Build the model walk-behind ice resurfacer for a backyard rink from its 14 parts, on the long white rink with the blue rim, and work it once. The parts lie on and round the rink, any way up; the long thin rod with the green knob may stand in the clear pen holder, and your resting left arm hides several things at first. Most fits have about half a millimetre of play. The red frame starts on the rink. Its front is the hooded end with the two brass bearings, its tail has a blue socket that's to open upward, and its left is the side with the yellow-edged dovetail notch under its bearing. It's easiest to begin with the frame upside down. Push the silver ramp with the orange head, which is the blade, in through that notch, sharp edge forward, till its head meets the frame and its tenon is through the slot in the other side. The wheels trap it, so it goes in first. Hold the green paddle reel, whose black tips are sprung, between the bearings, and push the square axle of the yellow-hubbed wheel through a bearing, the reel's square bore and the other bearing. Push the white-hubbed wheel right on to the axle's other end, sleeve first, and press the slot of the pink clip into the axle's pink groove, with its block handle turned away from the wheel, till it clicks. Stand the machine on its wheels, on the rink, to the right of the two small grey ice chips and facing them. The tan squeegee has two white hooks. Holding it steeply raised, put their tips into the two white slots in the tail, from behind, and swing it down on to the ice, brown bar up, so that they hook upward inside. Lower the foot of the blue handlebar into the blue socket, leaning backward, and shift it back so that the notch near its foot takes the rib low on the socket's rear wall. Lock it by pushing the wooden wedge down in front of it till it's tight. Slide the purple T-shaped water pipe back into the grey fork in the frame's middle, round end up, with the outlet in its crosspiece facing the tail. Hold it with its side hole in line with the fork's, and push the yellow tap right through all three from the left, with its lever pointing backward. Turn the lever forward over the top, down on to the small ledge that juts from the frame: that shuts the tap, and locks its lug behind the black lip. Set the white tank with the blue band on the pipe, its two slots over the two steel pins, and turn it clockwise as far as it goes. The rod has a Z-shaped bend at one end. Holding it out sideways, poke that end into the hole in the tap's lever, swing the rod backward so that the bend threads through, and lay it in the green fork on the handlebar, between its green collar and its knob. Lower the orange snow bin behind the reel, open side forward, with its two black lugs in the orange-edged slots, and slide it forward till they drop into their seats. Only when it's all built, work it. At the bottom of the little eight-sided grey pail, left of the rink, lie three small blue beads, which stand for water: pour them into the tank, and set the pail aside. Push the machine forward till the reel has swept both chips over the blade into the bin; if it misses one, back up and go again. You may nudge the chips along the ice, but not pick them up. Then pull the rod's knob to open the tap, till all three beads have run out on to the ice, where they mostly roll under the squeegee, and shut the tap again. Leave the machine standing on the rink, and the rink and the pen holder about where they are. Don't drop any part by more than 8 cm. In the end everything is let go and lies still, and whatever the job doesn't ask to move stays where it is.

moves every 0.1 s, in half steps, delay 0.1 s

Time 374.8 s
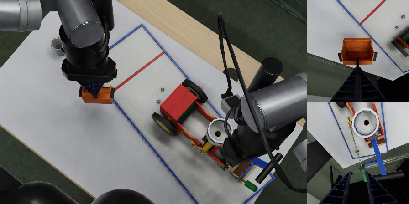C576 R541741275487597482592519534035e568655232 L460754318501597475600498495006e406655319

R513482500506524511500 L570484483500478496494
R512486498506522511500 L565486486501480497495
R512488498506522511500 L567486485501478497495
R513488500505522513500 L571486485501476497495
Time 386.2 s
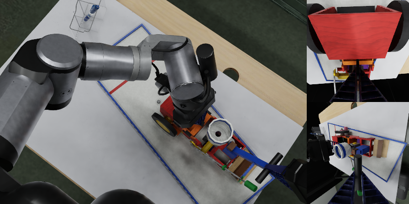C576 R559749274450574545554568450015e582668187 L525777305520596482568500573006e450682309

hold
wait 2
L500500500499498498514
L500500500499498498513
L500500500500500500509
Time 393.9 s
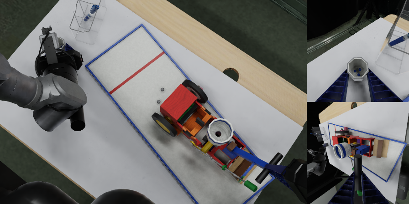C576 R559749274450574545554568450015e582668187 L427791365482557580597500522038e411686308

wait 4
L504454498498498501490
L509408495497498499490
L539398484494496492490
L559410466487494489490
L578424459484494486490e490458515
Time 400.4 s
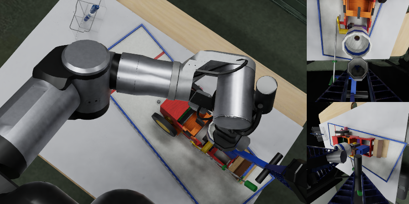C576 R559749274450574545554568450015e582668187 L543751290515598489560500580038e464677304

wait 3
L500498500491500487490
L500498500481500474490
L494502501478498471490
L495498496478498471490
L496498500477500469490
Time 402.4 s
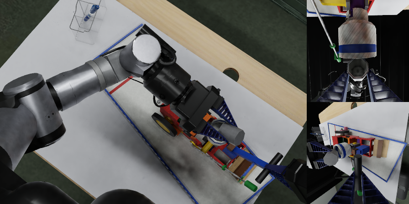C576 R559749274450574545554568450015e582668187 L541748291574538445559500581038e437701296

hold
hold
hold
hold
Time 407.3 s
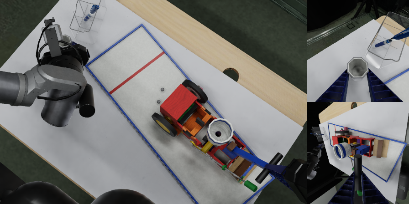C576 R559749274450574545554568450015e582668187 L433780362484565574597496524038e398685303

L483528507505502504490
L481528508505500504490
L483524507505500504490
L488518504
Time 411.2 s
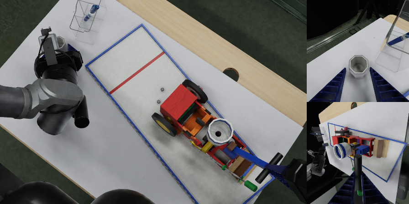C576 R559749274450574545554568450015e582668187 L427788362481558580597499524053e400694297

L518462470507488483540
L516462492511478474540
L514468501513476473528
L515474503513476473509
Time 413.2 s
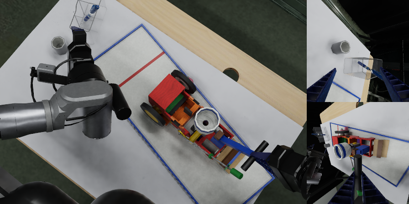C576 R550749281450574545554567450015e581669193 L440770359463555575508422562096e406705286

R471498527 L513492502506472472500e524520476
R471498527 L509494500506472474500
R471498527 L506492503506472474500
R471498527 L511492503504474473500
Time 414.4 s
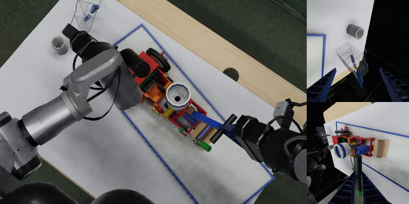C576 R533749297450574545554568450015e577673207 L447765360459572556431435533096e422711280

R473498526 L511492503500470475500
R471500527 L515492503500470475500
R472500528 L514492501498470476500
R474498528 L514492501498470476500
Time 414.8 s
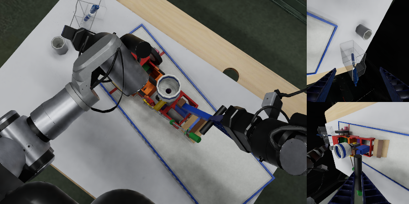C576 R527749303450574545554568450015e575674212 L450763360461579547415449515096e428711281

R474498528 L513492502498470476500
R471500527 L514492504498470476500
R483500516 L514492504497470477500
R497498506 L514492501495470478500e513486525
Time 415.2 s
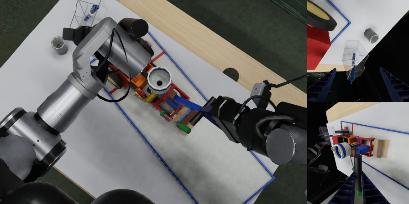C576 R522749307450574545554568450015e572674217 L452762361466586538406465495096e433710283

L515492503495468478500e511486526
L513490507495470478500
L515492503493470479500
L514494501493468479500
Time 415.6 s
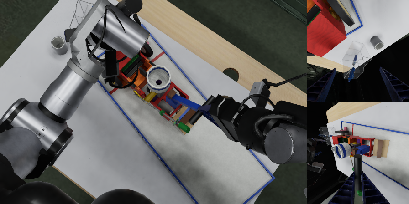C576 R521749308450574545554568450015e572674218 L455760361473592527405480474096e437707287

L516494500492468477500
L514496501490468478500
L517498502490470481500
L517500502488470482500
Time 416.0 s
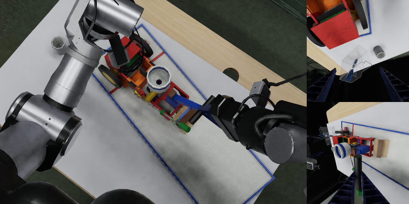C576 R522749308450574545554568450015e572674218 L458760361483597517412492453096e441704291

L516506500487468480500e534478516
L514508501488472482500e533480512
L513508500492482489500
L508506502494488492500
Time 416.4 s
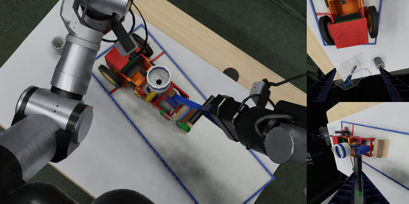C576 R522749308450574545554568450015e572674218 L461761361493600506423498436096e447700294

L507508501494488492500
L505508502494486492500e519486506
L508510502494486492500e523486506
L512508501495488491500
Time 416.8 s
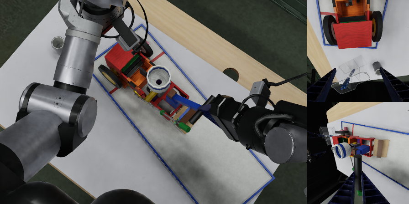C576 R522749308450574545554568450015e572674218 L462763361497600501429499429096e449698296

L504504500498494496500
hold
hold
hold
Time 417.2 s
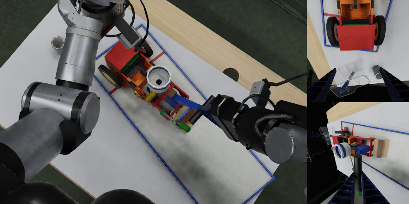C576 R522749308450574545554568450015e572674218 L462764361500600499432499426096e450696297

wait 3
R500500500500500500517
R500500500500500500517
R500502500500500500513
hold
hold
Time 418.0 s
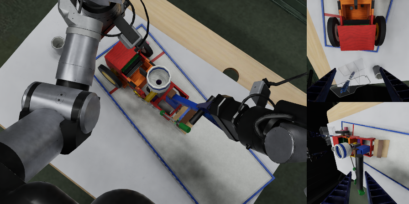C576 R522748308450574546554568450031e572674217 L463764361500600499432499426096e450697296

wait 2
R511482483 L521508480
R522462468502500504500 L543516461499500498500
R522464470 L542516460
R495488464506500508500 L516506483
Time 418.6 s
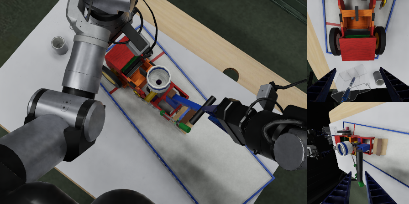C576 R525744305449573546553569451031e575673213 L468766356501600499432500426096e453698293

R476500463512500514500 Le520496491
R475508461510500515500 Le521494493
R489502479504500507500 L506498499
R490504485503500505500
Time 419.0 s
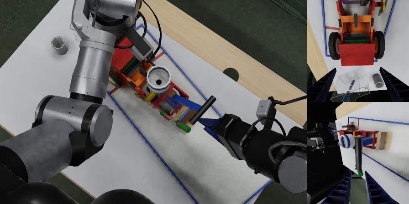C576 R521743298444565551548576456031e577675204 L469766355501600499432499426096e456698291

R486504487506500506500
R488508482506500506500
R491504487506500506500
R493504490503502505500 Le512494498
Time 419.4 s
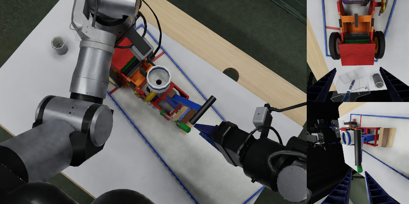C576 R519744295441561553545579459031e576678200 L469766355501600499432500426096e456698291

R493504490503502505500 Le512494498
R493502490505500504500 L505498502
R493504490 L501500502
R494502492502500504500
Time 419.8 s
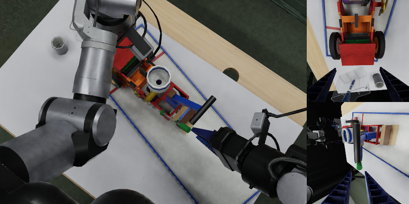C576 R517745294439558555542582461031e576680197 L470766355501600499432500426096e458697290

R497502495e494512489
R501502497
hold
hold
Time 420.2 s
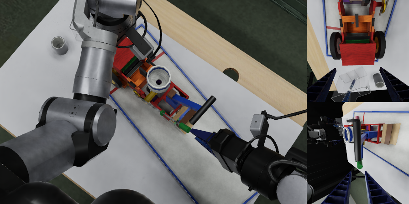C576 R517744293438556555541583462031e575682196 L470766355501600499432500426096e458697290

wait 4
R492510506 L498514501
R486518512 L500524500
R485516510 L500524496
R490512510 L501518497
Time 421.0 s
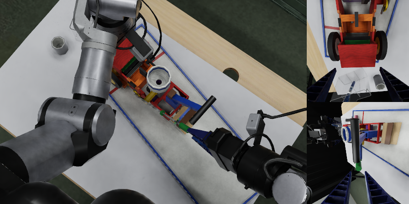C576 R515747294438556555541583461031e574683197 L469769355500600499432500426096e457698290

R490508512 L502516499
R490508512 L502514499
R492506511 L502512499
R493506508 L502512499
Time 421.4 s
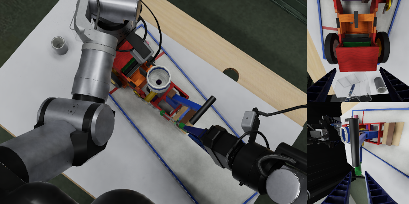C576 R513749296438556555541583461031e572685200 L469772355500600499432500427096e457698290

R495504507 L502512499
R495504507 L501510497
R495504507 L499508498
R497502504502500499469 L500504500500500500460
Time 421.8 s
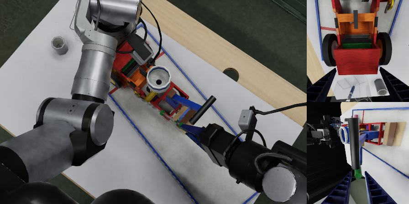C576 R511750297438556555541583461031e572686201 L469775355500600499432500427096e457698290

R499500503502500499469 L502500499500500500460
R499500503502500499483 L502500499500500500460
R501500502500500500486 L502500499500500500460
R500500500500500500486 L503498501500500500460
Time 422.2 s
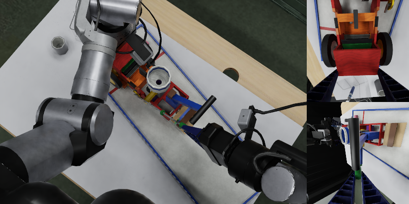C576 R511750297439556555541583462014e571686201 L469775355500600499432500427082e456698290

R498498501500500500486 L502498499
L502500499
hold
hold
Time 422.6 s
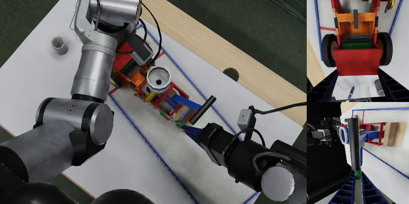C576 R511750297438556555541583462014e571686201 L469775355500600499432500426082e456698290

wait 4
R504498498
R504496495501502502490
R507494492503502505490
R509494491506500506490
R506498494
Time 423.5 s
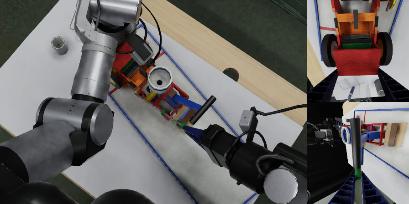C576 R512749297438554557540584463014e572686199 L469775355500600499432500426082e456698290

R506498494
R509496491502500504490
R507496492
R507498492
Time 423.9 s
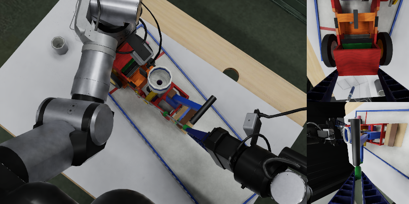C576 R513748295437552557539585465014e571687197 L469775355500600499432500426082e456698290

R509494491502500504490
R507496492
R507496492
R509494491
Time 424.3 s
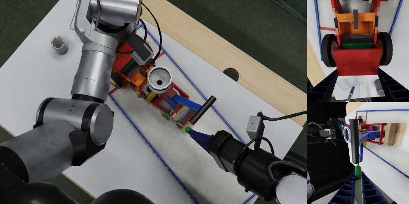C576 R515747294436551558537586466014e571687195 L469775355500600499432500426082e456698290

R509494491
R507494492
R509494491
R507494492
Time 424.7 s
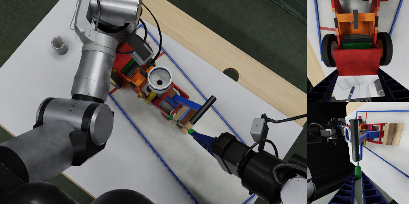C576 R517746293436551558537586466014e572686193 L469775355500600499432500426082e456698290

R507494492497500499490
R507492492
R504494495499500498490
R501496497
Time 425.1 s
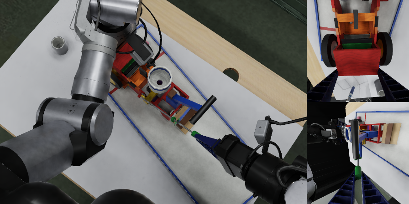C576 R518745291437552558538586465014e574685192 L469775355500600499432500426082e456698290

hold
hold
hold
hold
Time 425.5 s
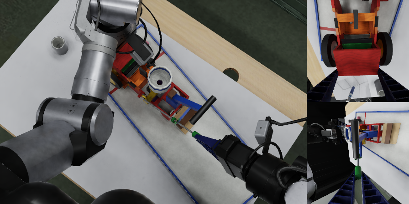C576 R518745291437552557538585465014e574684192 L469775355500600499432500426082e456698290

hold
hold
hold
hold
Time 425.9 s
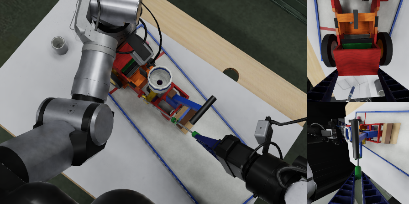C576 R518744291437552557538585465014e574684192 L469775355500600499432500426082e456698290

hold
hold
hold
hold
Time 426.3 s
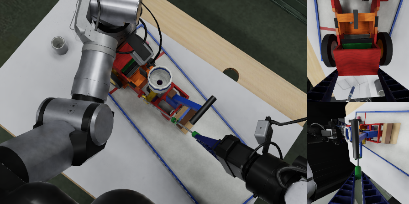C576 R518744291437552557538585465014e574684192 L469775355500600499432500426082e456698290

hold
hold
hold
R496506505
R491510509
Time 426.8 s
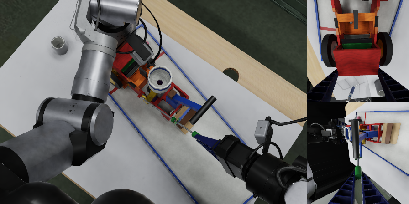C576 R518745291437552557538586465014e574684192 L469775355500600499432500426082e456698290

R490514510501500502490
R490514512502500504490
R490514510
R490512510
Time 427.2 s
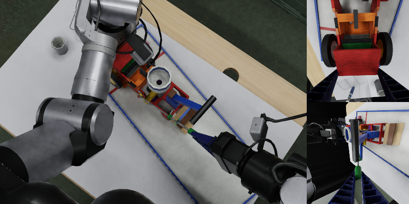C576 R516747293436550558537586466014e572687194 L469775355500600499432500426082e456698290

R488512511
R486512512498500496490
R493506508
R492504506
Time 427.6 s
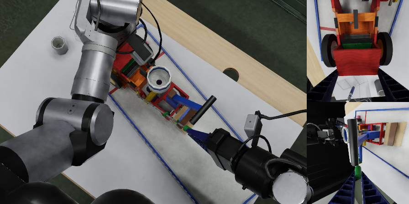C576 R514749295436551557537586465014e571688197 L469775355500600499432500426082e456698290

R490508507496500497490
R490508507
R493504508497500495490
R491508509496500493490
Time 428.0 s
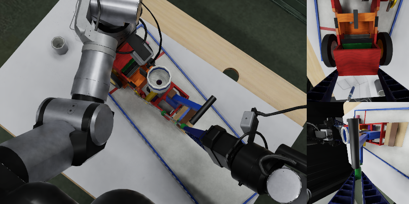C576 R512750297437554556539584463014e571687199 L469775355500600499432500426082e456698290

R492506506
R496504505
hold
hold
